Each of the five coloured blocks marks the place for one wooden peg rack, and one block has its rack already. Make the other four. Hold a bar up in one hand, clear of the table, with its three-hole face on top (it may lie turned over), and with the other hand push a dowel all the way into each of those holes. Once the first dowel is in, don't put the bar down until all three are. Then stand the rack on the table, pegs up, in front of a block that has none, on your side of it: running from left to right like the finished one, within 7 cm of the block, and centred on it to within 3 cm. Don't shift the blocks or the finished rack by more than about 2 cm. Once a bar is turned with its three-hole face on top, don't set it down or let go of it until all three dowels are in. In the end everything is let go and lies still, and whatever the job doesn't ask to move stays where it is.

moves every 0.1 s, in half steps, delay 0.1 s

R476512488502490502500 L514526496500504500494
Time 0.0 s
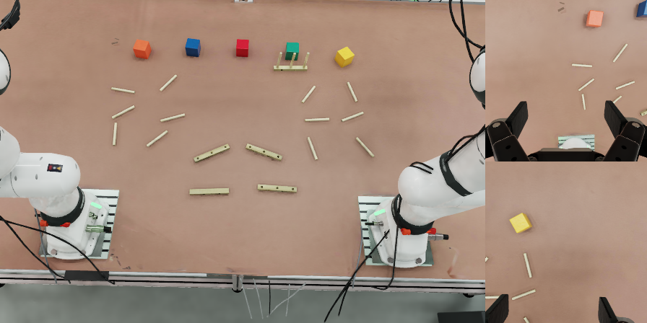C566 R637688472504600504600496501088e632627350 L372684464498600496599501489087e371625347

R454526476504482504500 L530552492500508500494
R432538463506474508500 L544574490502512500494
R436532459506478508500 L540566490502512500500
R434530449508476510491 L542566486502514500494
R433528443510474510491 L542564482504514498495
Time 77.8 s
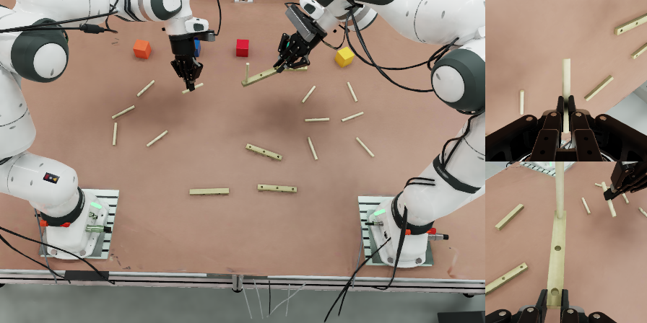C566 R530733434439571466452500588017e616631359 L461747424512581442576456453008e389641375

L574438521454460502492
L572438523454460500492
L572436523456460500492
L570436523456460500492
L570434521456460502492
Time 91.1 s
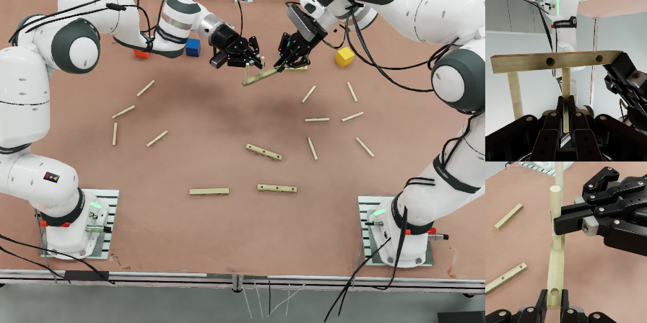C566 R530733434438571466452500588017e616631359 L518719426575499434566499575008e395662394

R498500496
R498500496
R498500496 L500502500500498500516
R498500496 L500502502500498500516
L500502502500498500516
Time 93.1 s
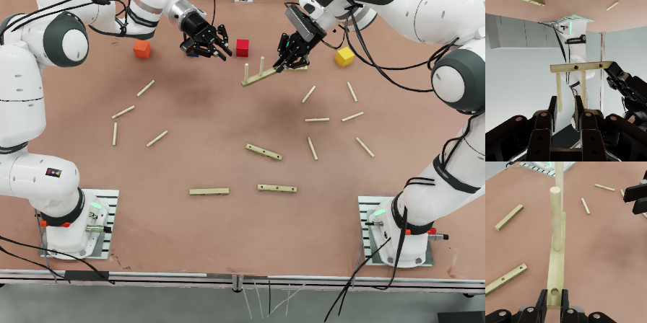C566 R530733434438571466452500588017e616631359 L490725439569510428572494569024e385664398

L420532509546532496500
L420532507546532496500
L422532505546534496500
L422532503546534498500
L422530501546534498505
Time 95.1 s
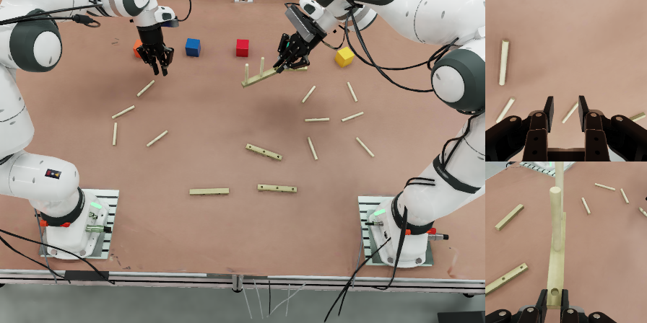C566 R530733433439571466452501588017e616631359 L429761448509592461592477468032e382640378

L406522477544532502500
L414516475538528502500
L422510475532524502500
L442500477522516502500
L450498480518512502500
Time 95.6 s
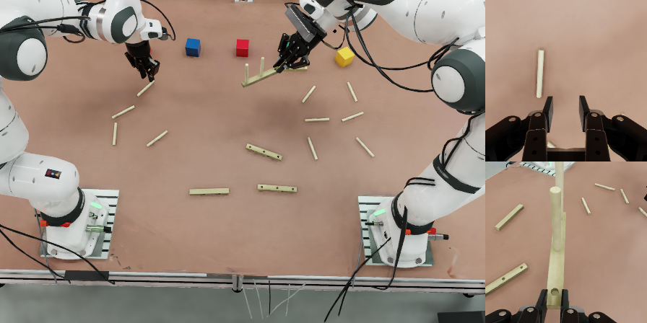C566 R530733433438571466452501588017e616631359 L417768448502599484585490448033e380634368

L454496484516510502500
L456496486516510500500
L456496486514510500500
L456494484514510500500
L458492484512508502500
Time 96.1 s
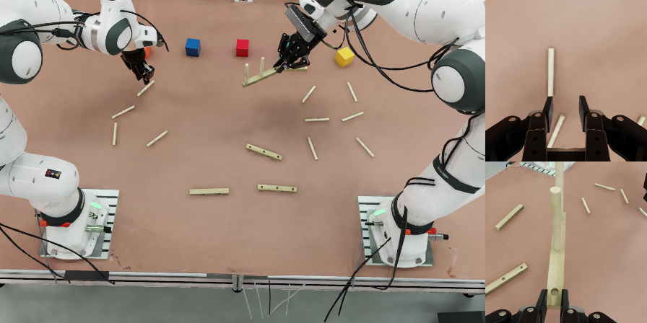C566 R530733433439571466452500588017e616631359 L412771448500600492581495442033e379632365

L458490486512508502500
L460490486512506500500
L466488486510504500500
L468486484506504500500
L472484484
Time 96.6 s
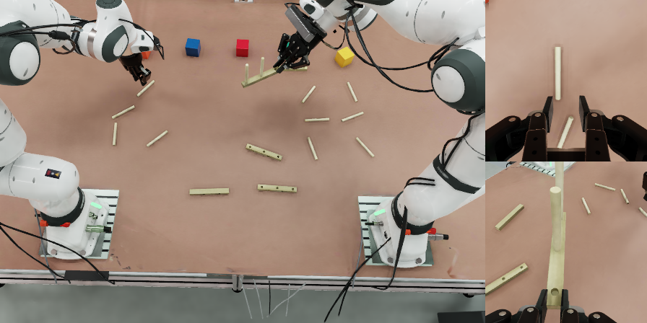C566 R530733433439571466452500588017e616631359 L410773448500600498579499439033e379631363

L474482486
L474482488
L474482488
L478484488
L486488488
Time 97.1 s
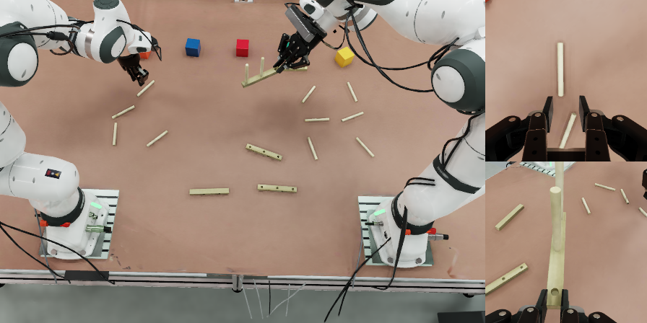C566 R530733433439571466452500588017e616631359 L407772448499600499578500437033e378631362

L496494492
L504498496
L506502500
L508504502
L508506502
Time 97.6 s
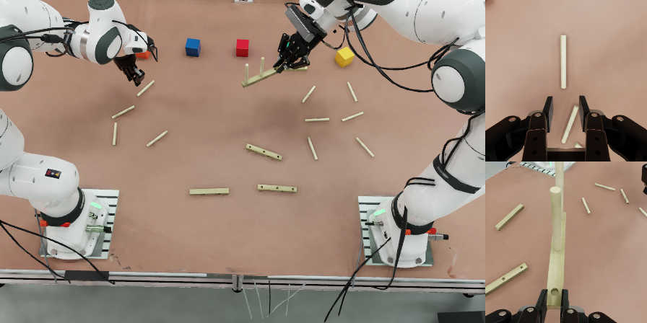C566 R530733433439571466452500588017e616631359 L405770446499600500578501437033e378629359

L508506502
L508506502
L508506504
L508504504
L508504504
L512530514
L516556526
L516556524
L518572530
L518574534
L518570538
L516566536
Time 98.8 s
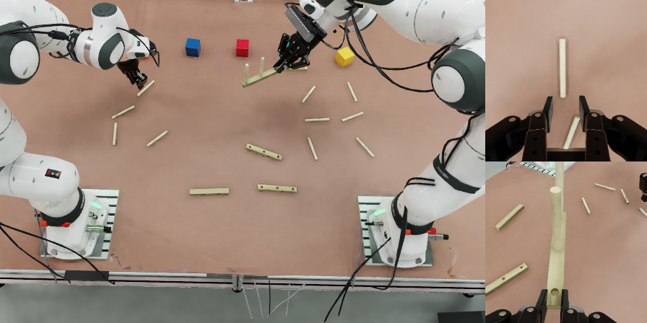C566 R530733433439571466452500588017e616631359 L406777448500600501578500437033e378632364

L516562532
L516554526
L514544522
L514538520
L514536518
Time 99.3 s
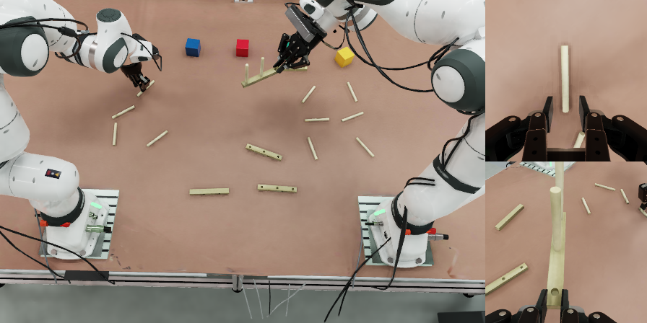C566 R530733433439571466452500588017e616631359 L407784450500600500577500436033e379635371

L514534518
L514532518
L512532518
L512530518
L512528516
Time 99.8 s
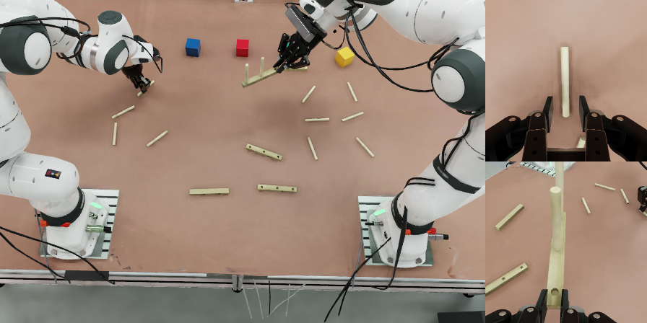C566 R530733433439571466452500588017e616631359 L407786450500600500577500436033e379636373

L512528516
L514526516
L514526516500494502500
L514526516500494502500
L512526516498494502500
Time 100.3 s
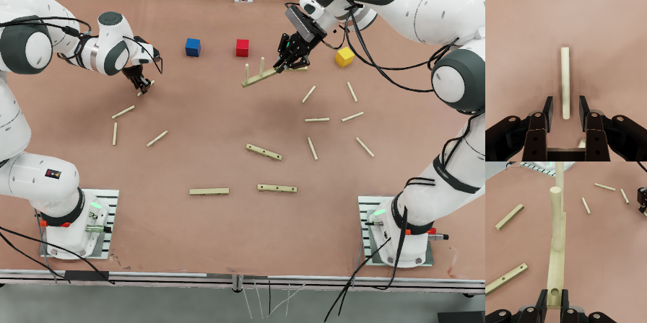C566 R530733433439571466452500588017e616631359 L407787450500600500577500436033e380637373

L512526514
L512524514
L512522514
L512522514
L512522516
L512522516
L512522514
L512522514
L512522514
L512522514
L512522514
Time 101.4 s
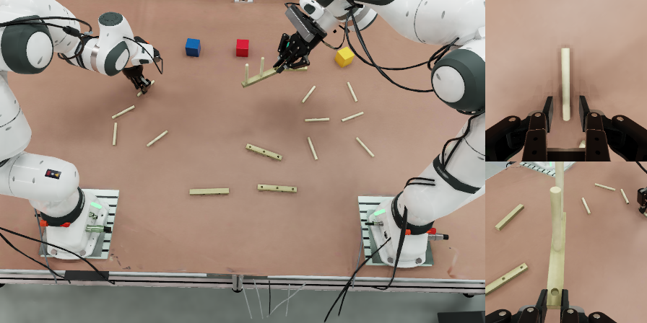C566 R530733433439571466452500588017e616631359 L407788450500600500577500436033e380638374

L510520512
L508516508
L504508504
hold
hold
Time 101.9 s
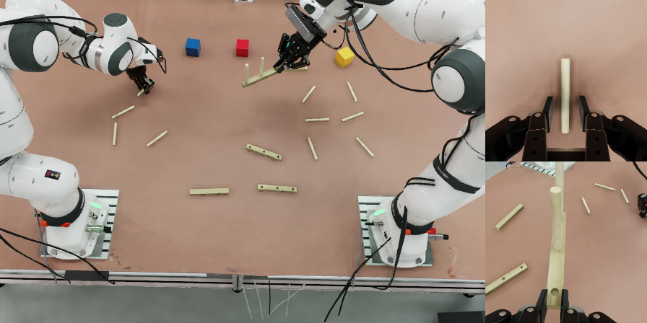C566 R530733433439571466452500588017e616631359 L409791452500600500578500438033e381640377

hold
hold
hold
hold
hold
hold
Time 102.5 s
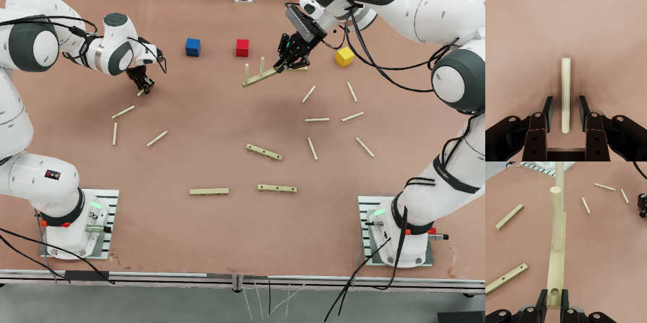C566 R530733433439571466452500588017e616631359 L408791452500600499579500438033e381640377

hold
L500498500500500500466
L500498500500500500466
L500498500502500500466
L500500498500500500481
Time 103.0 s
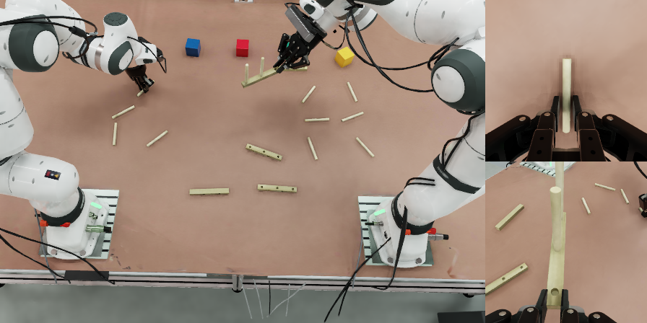C566 R530733433439571466452500588017e616631359 L408790452499600499579500438013e381639377

L500500498500500500492
L500500498500500500492
L500500498500500500492
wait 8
L502470498
L506440496498498500492
L508414496
L530400496490492496492
L552398491482486492492
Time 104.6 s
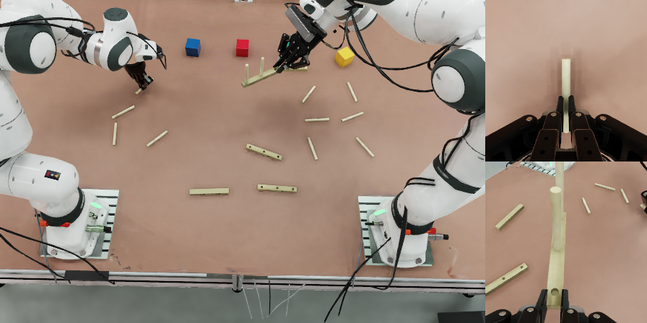C566 R530733433439571466452500588017e616631359 L408785452498600498579500438008e381638374

L560416489480484490492
L574430491476482488492
L582442491472478488492
L582450493472478488492
L590450497470478486492
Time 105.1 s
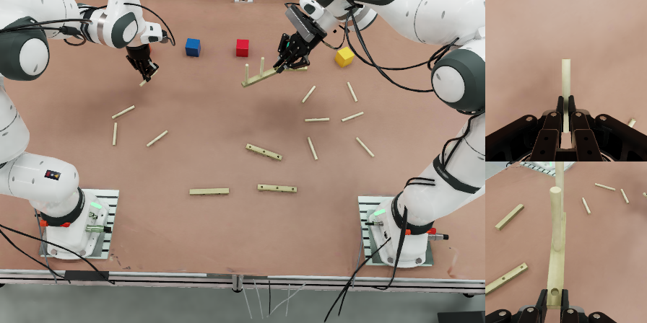C566 R530733433439571466452500588017e616631359 L417770450500599485585492447008e381634369

L598454499468478484492
L594462501468478484492
L598462503468478484492
L602460503466476484492
L598460505468478484492
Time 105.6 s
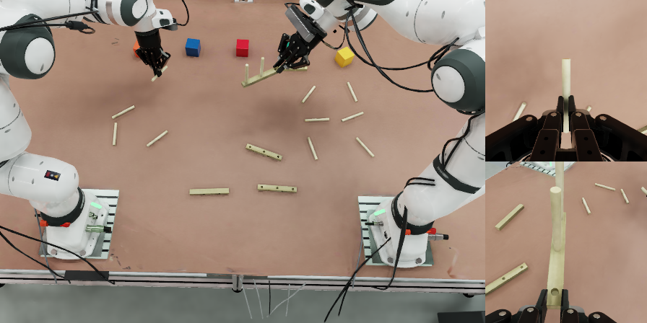C566 R530733433439571466452500588017e616631359 L430759447507594468590481462008e383637372

L602456505468478482492
L604452505466478482492
L600454505468478482492
L602452505468478482492
L604450505466476480492
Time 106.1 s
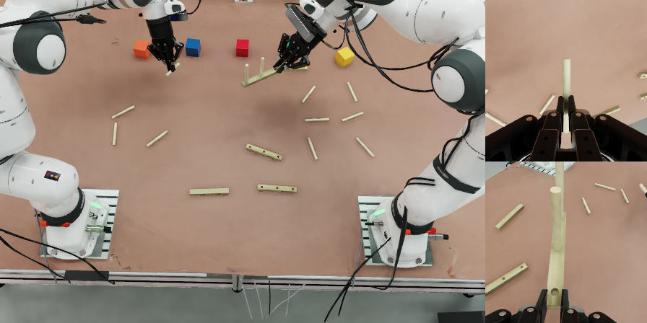C566 R530733433439571466452500588017e616631359 L443751445515587452594472479008e385642379

L600452505468478480492
L602448507468478480492
L604444507468478480492
L598446507468478482492
L600444507468478480492
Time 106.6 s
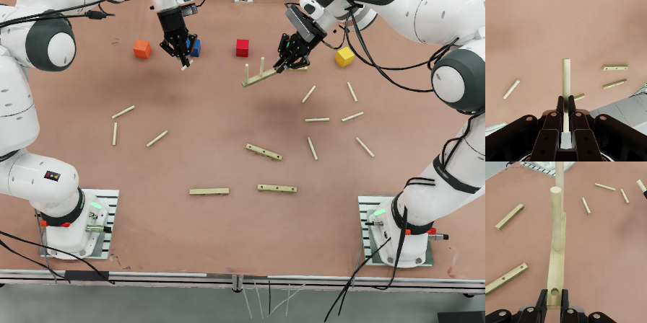C566 R530733433439571466452500588017e616631359 L458742443526576440594466498008e387648385

L602440507466476480492
L598442507468478480492
L598440509468476480492
L600436509466476480492
L594438509468478480492
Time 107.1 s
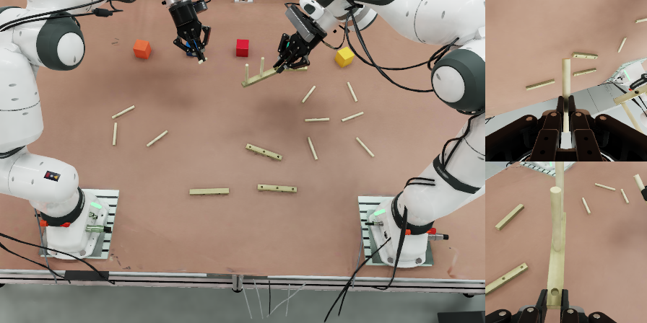C566 R530733433439571466452500588017e616631359 L472733442538563432591464518008e389654390

L594434509468478480492
L598432511466476478492
L592434511468476478492
L592432511468476478492
L592428511466474480492
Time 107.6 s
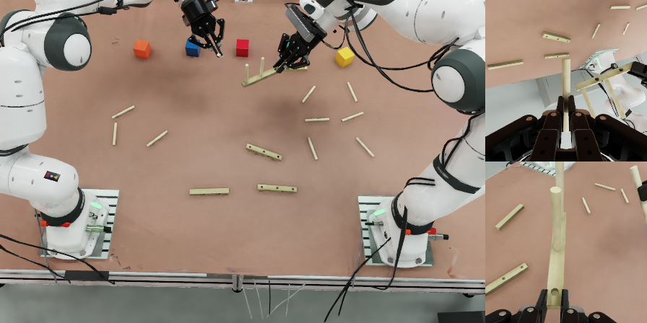C566 R530733433439571466452500588017e616631359 L486724440550548428586465536008e391658393

L586430513468476480492
L590428515468474480492
L594428519468472480492
L590432521472472480492
L592432519470472480492
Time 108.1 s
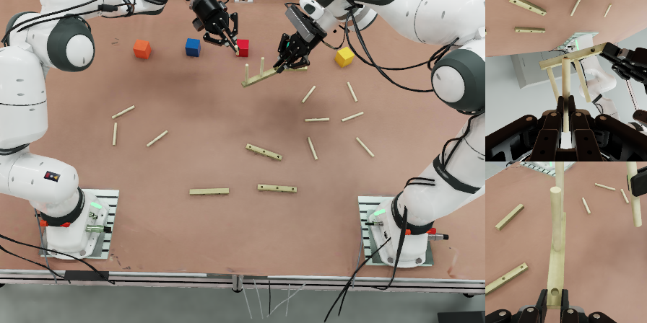C566 R530733433439571466452500588017e616631359 L500714438561531427579470553008e392660394

L594432517470470480492
L582440519472472482492
L578454509476476484492
L576466501480478486492
L574480491486482486492
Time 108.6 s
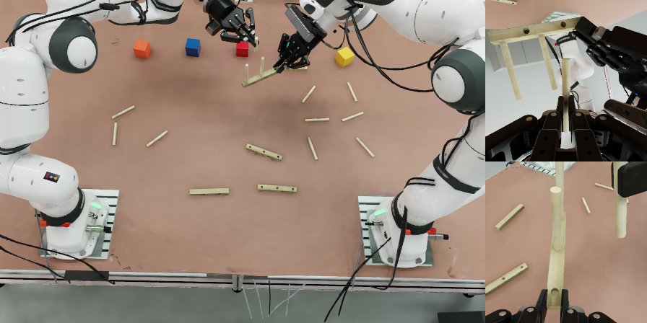C566 R530733433439571466452500588017e616631359 L514706436570518430572476566008e395661393

L574490483490484486492
L568496483492486488492
L560500487494488488492
L542494498496488488492
L532496508498488488492
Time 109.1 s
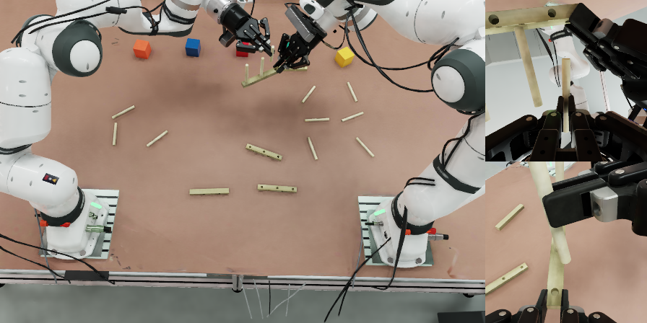C566 R530733433439571466452500588017e616631359 L525708429571515431570479568008e398661392

L524498516498488486492
L520502520498488486492
L518506522498488486492
L518502524498488484492
L516500524500488484492
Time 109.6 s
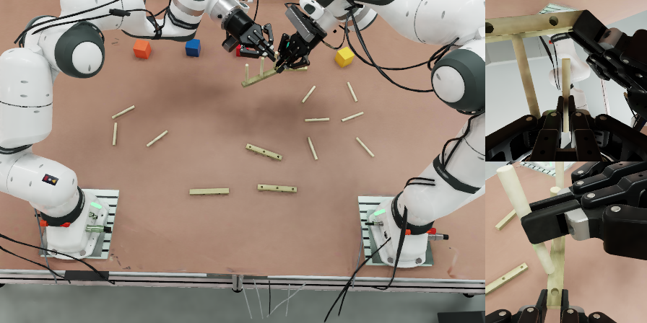C566 R530733433439571466452500588017e616631359 L527711427571515431570480569008e399661391

L514500524500488484492
L514498524500488484492
L514500524500490484492
L514500524500490484492
L514500526500488484492
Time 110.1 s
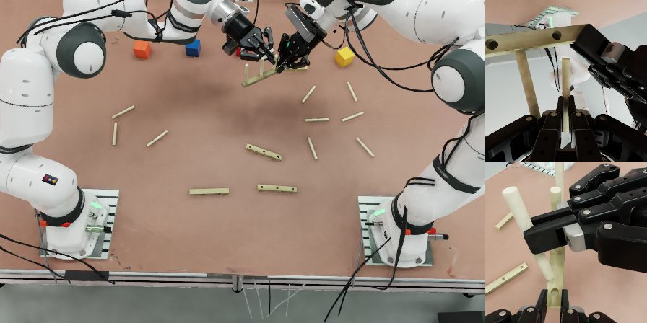C566 R530733433439571466452500588017e616631359 L528714427571515431570480569008e400663392

L514496526500488486492
L514490526500488486492
L514486524500490486492
L514484524502490486492
L514484524502490486492
L514484526502490486492
L514484526502488486492
L514484526502488486492
L514484526502490486492
L512484526500490486492
L512484524500490486492
L512484526500490486492
L512484526500490486492
L512484526500490486492
L512484526500490486492
L512484526500490486492
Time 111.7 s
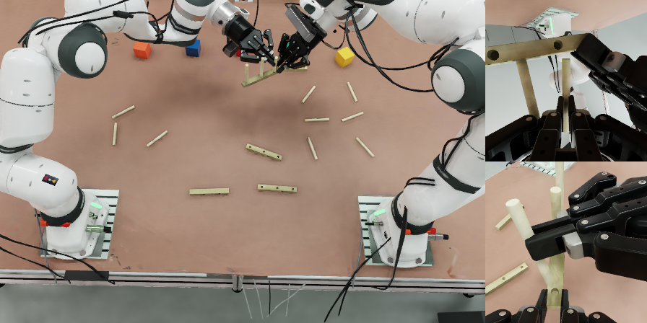C566 R530733433439571466452500588017e616631359 L528716427572514432570480569008e400663393

L510486522500490486492
L506490518500494490492
L502492510500496494492
L500492508
L500492506
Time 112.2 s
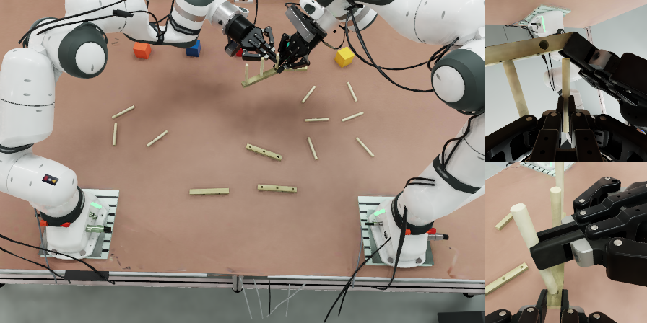C566 R530733433439571466452500588017e616631359 L529715429575512434566477571008e400664393

L500492506
L500492506
L500492506
L500492506
L500492506
L500492504
L500496502
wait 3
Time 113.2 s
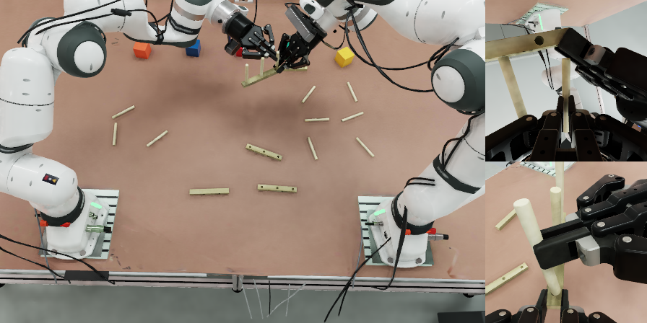C566 R530733433439571466452500588017e616631359 L529714430575510435565476572008e399664393

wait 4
L498508498
L498516498
L498516498
L498514498
L498512498
L498508498
L498508498
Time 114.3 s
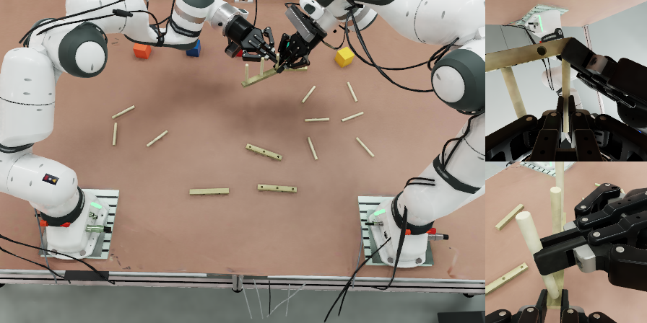C566 R530733433439571466452500588017e616631359 L530716430575510435565476572008e399665394

L498506498500500502492
L498506498
L498506500
L498508500
L498508498
L498508498
L498510498
L498510498
L498510498
L498510498
L498510498
L498510498
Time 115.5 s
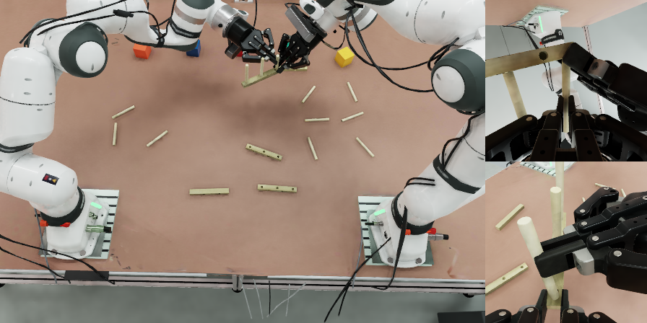C566 R530733433439571466452501588017e616631359 L530718429576510435565476572008e399665394

L498510498
L498508498
R498496504 L498508498
R498496504 L496508498
R498496504 L496508496
R498496504 L496508496
R498496504 L496508496
R498496504 L494508496
R498496504 L494508494
R498496504 L494508494
R498496504 L494508492
R498496504 L494508492
R498496504 L494508492
R496496504 L494508492
R496496504 L494508492
R496496504 L494508492
R496496504 L494508492
R496496504 L494508492
R496496504 L494508492
R496496504 L494508492
R496496504 L494508492
R496496504 L494508492
R496496504 L494508492
R498496502 L494508492
R498496502 L494508492
L494510492
L496510490
L496510490
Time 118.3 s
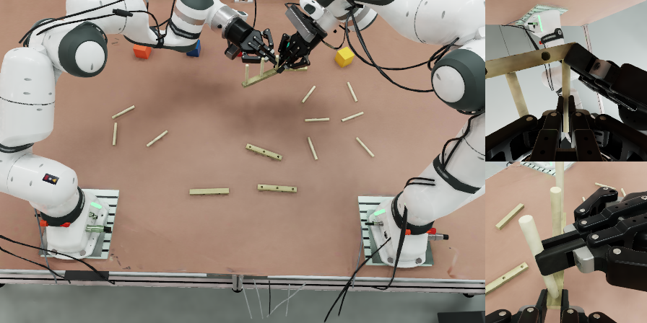C566 R530733434439571466452500588017e616631359 L529718430576509435564476572008e399665394

L494508490
L494506488
L494504488
L494502486
L494504486
L494506486
L496508486
L496510488
L496510488
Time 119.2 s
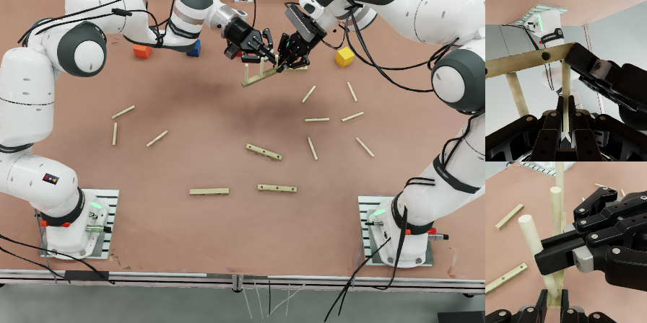C566 R530733434439571466452500587017e616631359 L529717429576509436564476572008e399665394

L496512488
L496512488
L496512488
L496512488
L496512488
L496512488
L496512488
L496512488
L496512490
L496512490
L496510490
L496510490
L498510488
L496506488
L496506488
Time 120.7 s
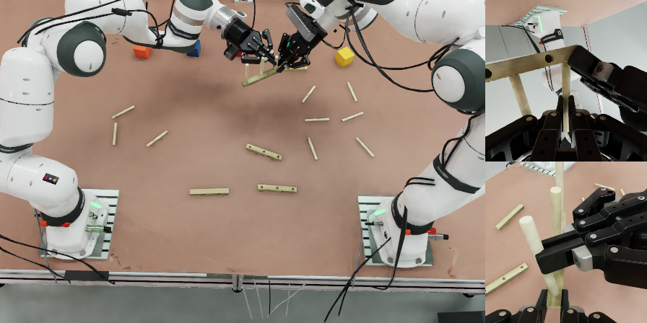C566 R530733433439571466452501588017e616631359 L529718429576509436564476573008e399664394

L496506488
L496506488
L496506488
L496504488
L498504490
L498504490
L498504490
L498504490
L498504490
L498504490
L498504492
L498502492
L498502492
L498502494
L498502494
R500500504 L498502494
R500500504 L498502494
R500500504 L498502494
R500500504 L498502494
R500500504 L498502494
R500500504 L498502494
R500500504 L498502494
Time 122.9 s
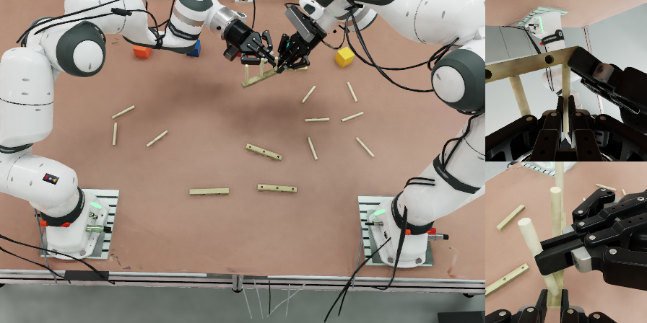C566 R530733433439571465452501587017e616631359 L529718429576510436564476573008e399664393

R500500504 L498502494
R502500504 L498502496
R502500504 L498502496
R502500504 L500502498492502504492
R502500504 L500500502486502506492
R502500504 L502500506478502508492
R502500506 L502500510474502508492
R502500506 L504500514470502506492
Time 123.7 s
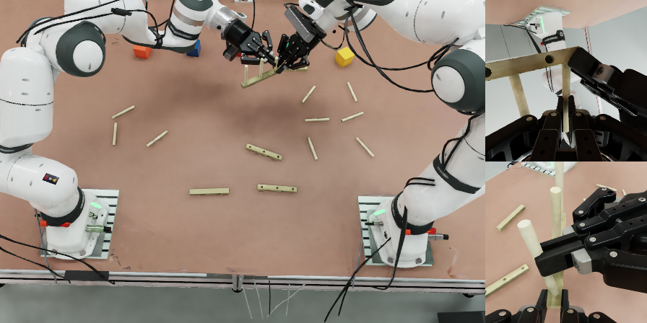C566 R529733433439571465451501587017e616631359 L529718429576510436565480573008e399664394

R504500506 L504500516466502504492
R506500508 L506500520464502504492
R506502508 L506502522462502502492
R506502508 L506502518470502500492
R506500508 L506504516476502498492
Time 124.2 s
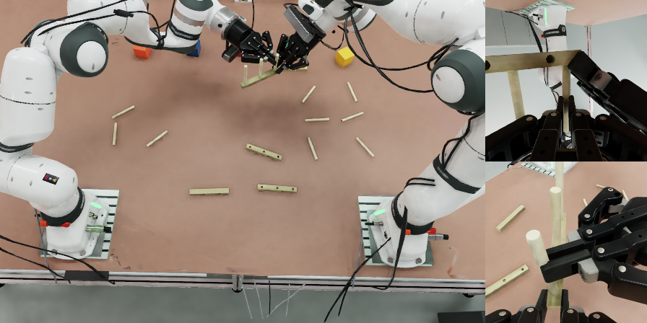C566 R529733433439571465451501587017e616631359 L529719430576505435565493576008e399667395

R506500506 L506504512484502496492
R506500506 L506504512486502496492
R506500506 L506504510488502496492
R506500506 L506504510488502498492
R506500504 L506506510488502498492
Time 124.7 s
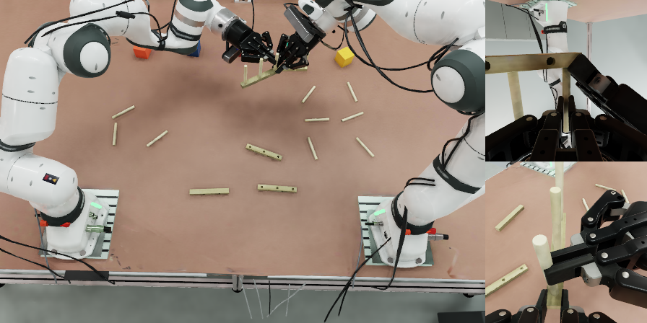C566 R529733433439571466452500588017e616631359 L529719431576503435565496576008e399669396

R506500504 L506506512488502498492
R506500504 L506506510490502496492
R506500504 L506506510490502496492
R506500504 L506506510490502498492
R504500502 L504506510490502498492
